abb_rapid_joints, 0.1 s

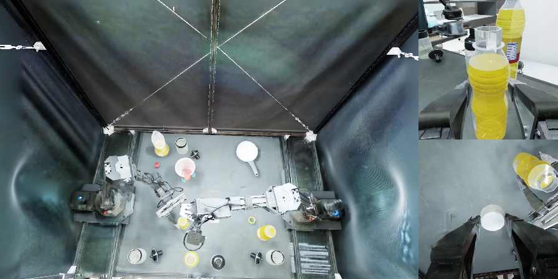R joints 8 31 -42 1 101 -70, -72 25 221, 0 -1 -100, 19 98 -1, 29. L joints 20 23 54 72 -85 -14, -94 104 112, -79 -61 -1, -61 79 2, 43. Camera -221 8 1250, 44 -1 -90, 3 -100 2
T_ROB_R: MoveAbsJ [8.2,30.8,-42.2,0.6,101.0,-70.0], vmax, fine, tool0;
T_ROB_R: g_MoveTo 29.0;
T_ROB_L: MoveAbsJ [19.9,23.1,53.5,72.2,-85.0,-13.8], vmax, fine, tool0;
T_ROB_L: g_MoveTo 43.4;

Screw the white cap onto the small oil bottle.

T_ROB_R: g_MoveTo 0.0;
T_ROB_L: MoveAbsJ [16.3,24.3,50.2,61.0,-81.8,-14.2], vmax, fine, tool0;
T_ROB_L: g_MoveTo 24.0;
